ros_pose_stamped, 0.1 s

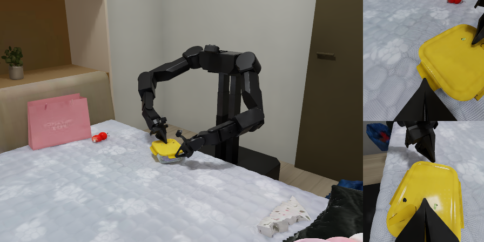R 492 -3 71, 15 79 -60, 98 -19 0, 0. L 552 139 53, 38 -66 -64, -87 -49 -2, 0. Camera 1700 1211 818, -70 -63 -34, -67 74 0
right_pose: {position: {x: 0.4921, y: -0.0029, z: 0.0707}, orientation: {x: -0.689, y: -0.569, z: -0.347, w: 0.285}}
right_gripper: {position: 0.0000}
left_pose: {position: {x: 0.5518, y: 0.1392, z: 0.0527}, orientation: {x: 0.779, y: -0.463, z: 0.368, w: 0.207}}
left_gripper: {position: 0.0000}

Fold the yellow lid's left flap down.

right_pose: {position: {x: 0.4913, y: -0.0077, z: 0.0659}, orientation: {x: -0.696, y: -0.568, z: -0.341, w: 0.279}}
left_pose: {position: {x: 0.5451, y: 0.1303, z: 0.0457}, orientation: {x: 0.779, y: -0.464, z: 0.363, w: 0.213}}
